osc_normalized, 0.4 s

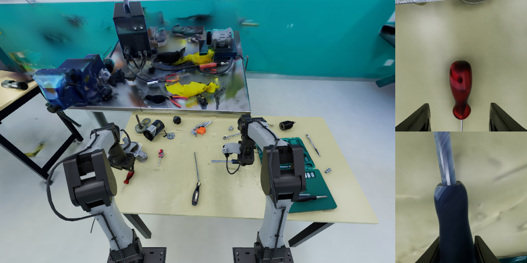R 371 -203 72, 1 0 -100, 99 -14 1, 26. L 342 336 66, 3 -1 -100, -24 -97 0, 51. Camera -113 -15 809, 68 2 -74, 1 -100 -3

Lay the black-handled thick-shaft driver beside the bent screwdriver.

[-0.195, 0.244, 0.002, -0.005, 0.005, -0.448, 1.00, 0.000, 0.000, 0.000, 0.000, 0.000, 0.000, -0.06]
